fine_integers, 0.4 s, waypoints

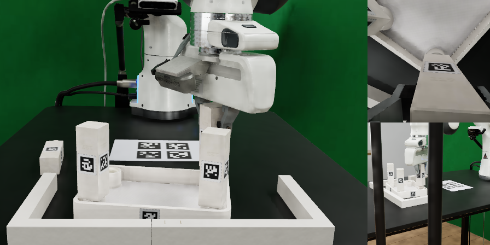R 525 29 119, -1 -2 -100, -90 -43 1, 32. Camera 1151 -107 276, -96 14 -24, 13 99 3
52512,2925,11913,26400,-16696,61,3227

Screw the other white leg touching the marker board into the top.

52259,3038,12200,31215,-2993,-100,3148
